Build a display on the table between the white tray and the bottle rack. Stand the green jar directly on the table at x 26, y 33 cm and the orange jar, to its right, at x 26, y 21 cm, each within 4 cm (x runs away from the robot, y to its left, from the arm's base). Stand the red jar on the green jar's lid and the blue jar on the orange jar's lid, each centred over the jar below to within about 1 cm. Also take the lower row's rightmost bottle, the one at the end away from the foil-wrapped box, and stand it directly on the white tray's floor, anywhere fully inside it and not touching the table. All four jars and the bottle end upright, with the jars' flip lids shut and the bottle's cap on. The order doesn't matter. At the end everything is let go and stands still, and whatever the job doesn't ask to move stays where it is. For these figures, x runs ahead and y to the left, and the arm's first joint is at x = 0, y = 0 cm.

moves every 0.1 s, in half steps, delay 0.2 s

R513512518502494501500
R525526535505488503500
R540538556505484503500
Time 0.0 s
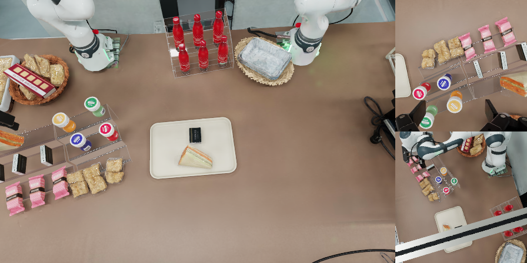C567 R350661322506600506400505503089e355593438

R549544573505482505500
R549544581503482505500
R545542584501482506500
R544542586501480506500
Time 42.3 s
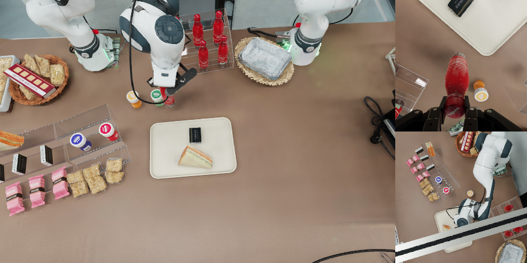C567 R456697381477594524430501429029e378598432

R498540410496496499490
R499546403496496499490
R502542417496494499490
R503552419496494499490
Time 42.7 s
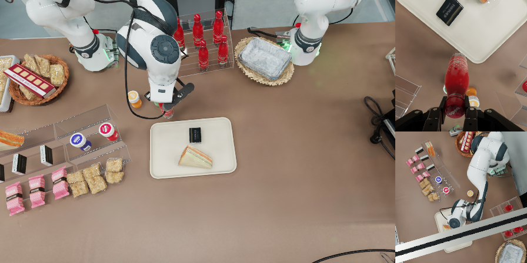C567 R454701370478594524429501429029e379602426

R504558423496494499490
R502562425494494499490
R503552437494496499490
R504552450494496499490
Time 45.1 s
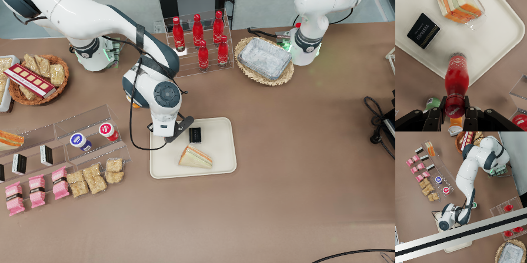C567 R453722354477595522431500428029e384612412

hold
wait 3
R500498500500500500540
R500498500500500500540
R500498500500500500540
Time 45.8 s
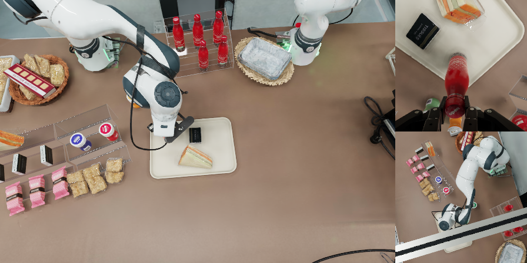C567 R453722354477595522431500428029e384612412

R500500502500500500540
R499474504500502500540
R499448504500504500533
R476420504500510500524
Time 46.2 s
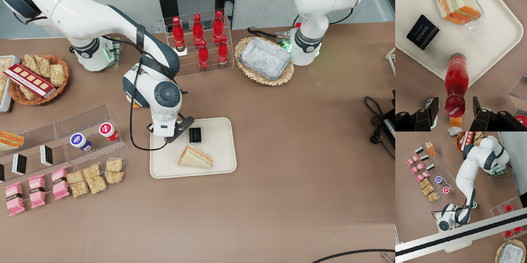C567 R453722353478595521431500428065e384611413

R454400505500516500516
R428418507502518500507
R407442508503520497500
R394470514504518499500
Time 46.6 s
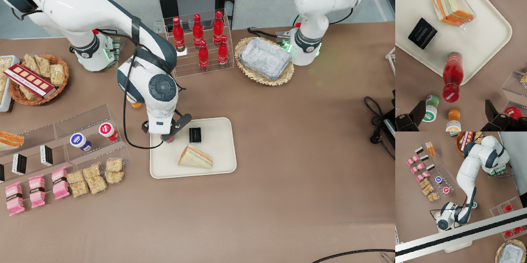C567 R450710350479596519428498431089e381608416

R411490522506514499500
R413500523503514497500
R415504521503514497500
R405506517501514496500
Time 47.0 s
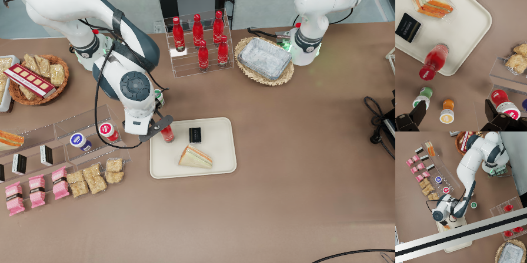C567 R436706349480596521423498436089e376603420

R422504517501512496500
R419504516501512494500
R417504516501514494500
R409506516499516494500
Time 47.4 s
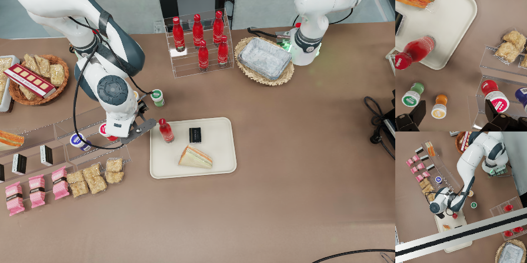C567 R424706348481595523420498441089e371600424

R426506516499512494500
R424510517499512494500
R426516516501514494500
R426520516501514494500
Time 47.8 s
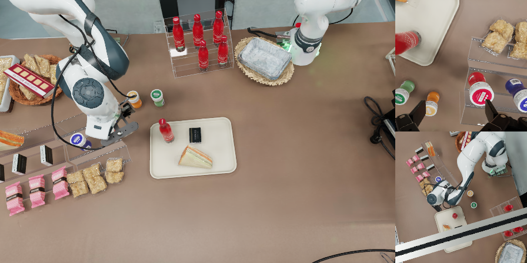C567 R412706347482596523416497445089e368597428

R440518517501512494500
R455524517499510494500
R467528518499510494500
R476530518499510494500
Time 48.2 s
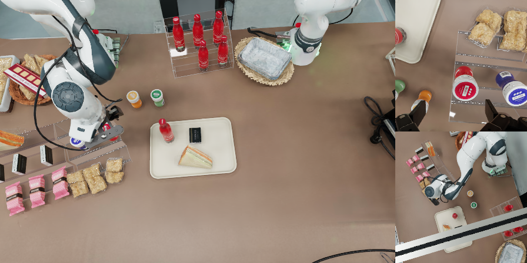C567 R401709346484596523413498450089e366596430

R478528518501510494500
R481524517501510494500
R489518515501508494500
R494518516501506494500
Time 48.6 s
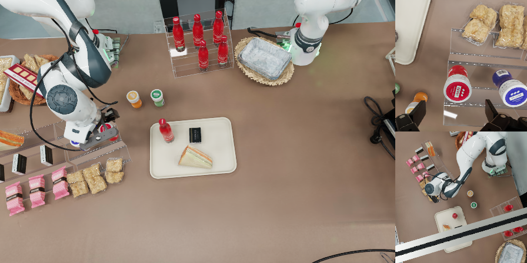C567 R397712346485596523412498453089e365596431

R498520515501506494500
R499522515501506494500
R499524515501506494500
R499522515501504496500
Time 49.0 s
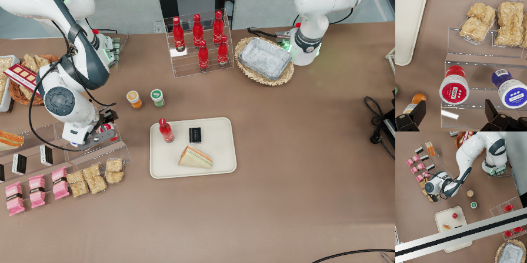C567 R396714346486596523411498454089e365596431

R501518514501504496500
R501514512501504496500
R502510510501504496500
R502510510501504496500
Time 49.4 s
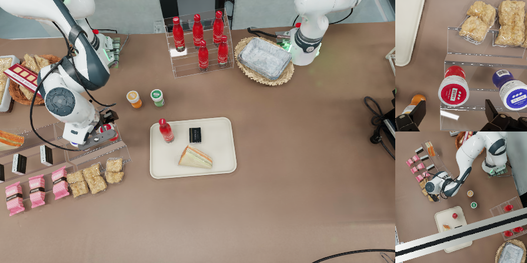C567 R396716347486596523411498454089e364596431

R502510510501504496500
R502508510
R502504508
R501500506
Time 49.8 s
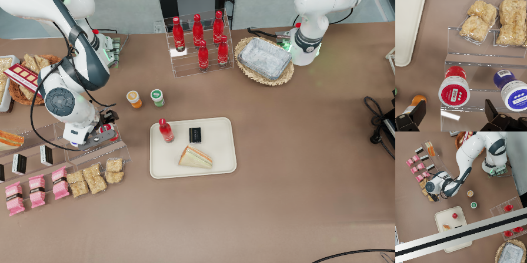C567 R396717347487596523411499455089e364596430

R501498504
R501496504
R500496502
R500496502
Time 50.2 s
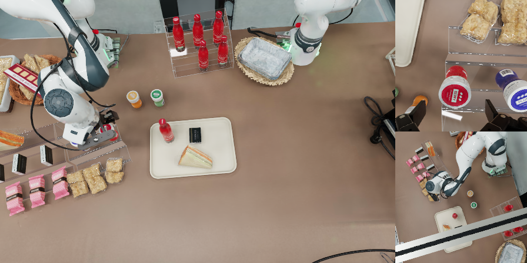C567 R396718348488596524410500456089e364596431

hold
hold
hold
hold
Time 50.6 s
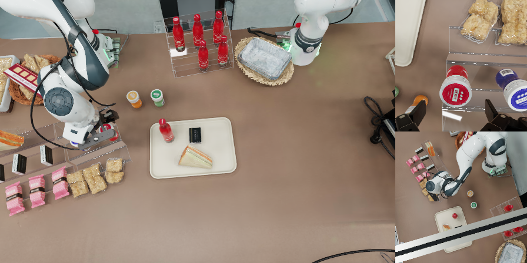C567 R396717348488597523411500455089e364596431

hold
R500516500
R502530501
R502540500
R502546500
R503546495
R502542493
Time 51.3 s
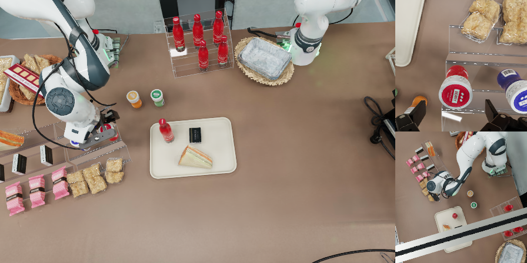C567 R396720349489597523411500455089e364596431

R502536491
R502530491
R500522490
R500516490
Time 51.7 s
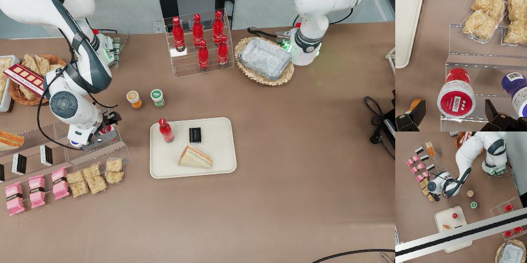C567 R397725350489597523411501455089e364596429

R500512490
R500510490
R500510490501500504460
R500510490501500504460
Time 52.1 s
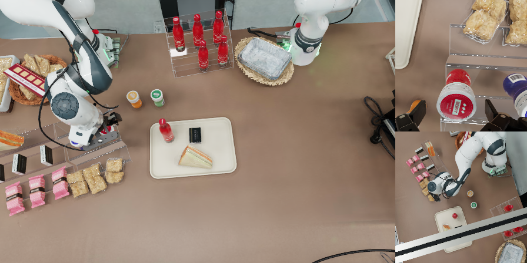C567 R397725349490597523411501455089e364597428

R500508490499500504460
R500504490499502502460
R502480491499502502460
R503460495500502502460
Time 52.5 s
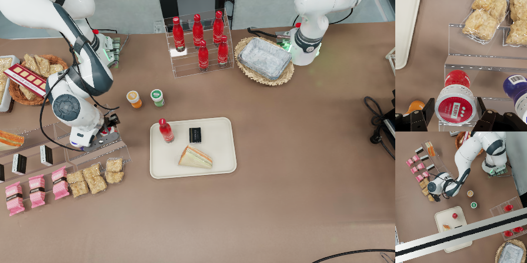C567 R396727349489597524411501455058e364597427

R500444500500500502460
R498432507502500501460
R497442511502500501460
R498456515
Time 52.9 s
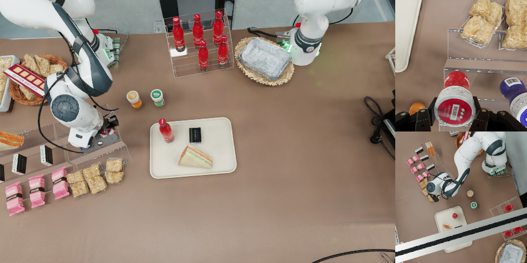C567 R397723346489597523410500456055e364597427

R498470519
R499480521
R499482521
R499482521
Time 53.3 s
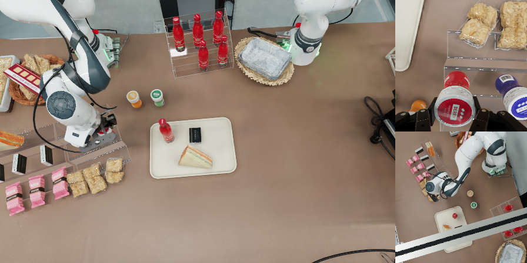C567 R397720346488597522410499456055e364596429

R500482516
R501486514
R502492510
R502498508
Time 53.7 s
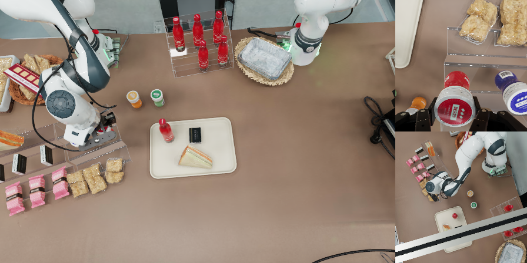C567 R396718347487596523410499456055e364596430

R501504506
R499506504
R499506502
hold
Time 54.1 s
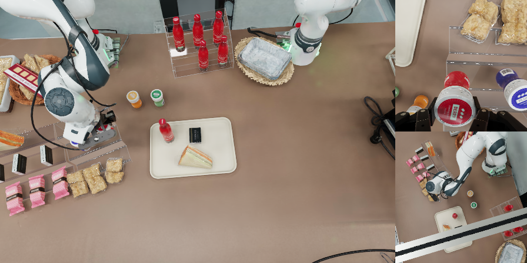C567 R397717348488596524410500456055e364596431

hold
R499500496
R499500496
R499500496
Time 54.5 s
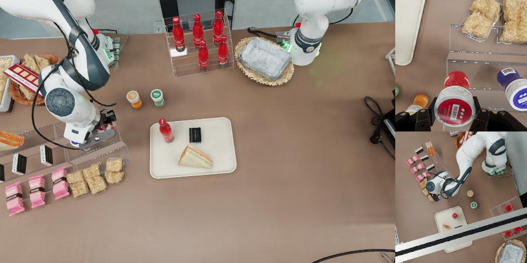C567 R397717349488596524411500455055e364596431

R499500496
R499500496
R499502496
hold
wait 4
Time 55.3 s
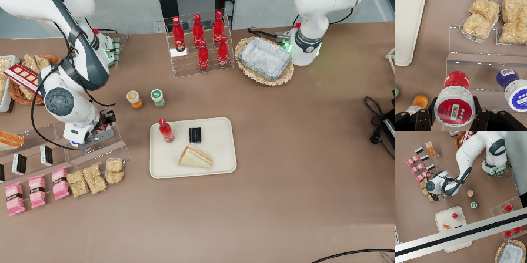C567 R397717348488596524410500456055e364595432

R502476501
R505450503
R517416520
R530390540
R546400561
R557422573
R561448580
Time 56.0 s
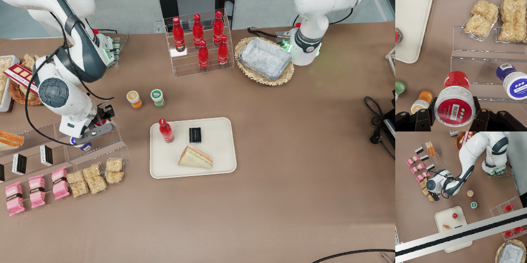C567 R400706352490597523410501455055e364593438

R558478585503502505490
R554498588503504505490
R552508588503506505490
R534506564501506506490
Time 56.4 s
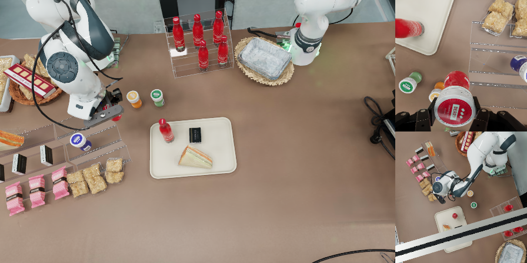C567 R410700362490597523412502453055e365591446

R536510561499506504490
R541514560499506504490
R552522568499504502490
R542516554497504505490
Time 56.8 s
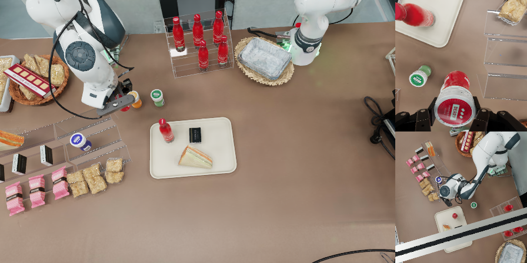C567 R416702372490596524411502454055e365591451

R542520556497504505490
R545522557497506503490
R553526565499506502490
R541520550
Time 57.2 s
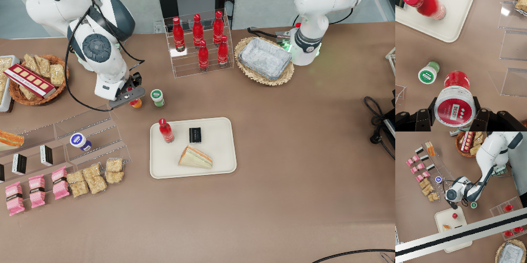C567 R423705381489596524411502454055e366591453

R541524552
R544528553
R553536563
R541528550
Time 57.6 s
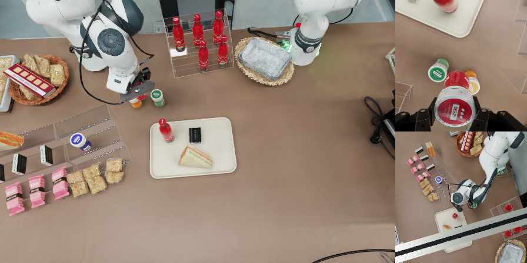C567 R429709389489596525411502454055e367591455

R541538548
R539544542
R541550541
R535540533
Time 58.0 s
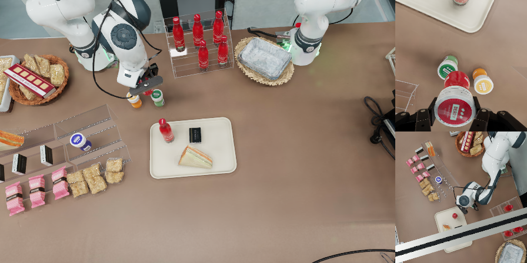C567 R434714397489597523411501454055e368591455

R528542522
R521540511
R518540508
R516536506
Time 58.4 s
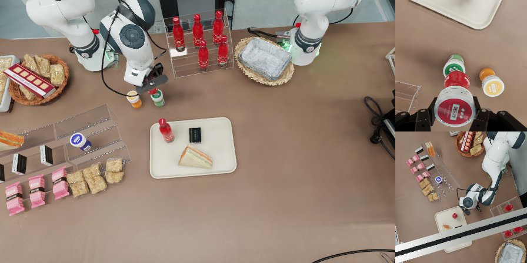C567 R437720400489597523411501454055e369591454

R516532506
R516522504
R514520505
R513522503
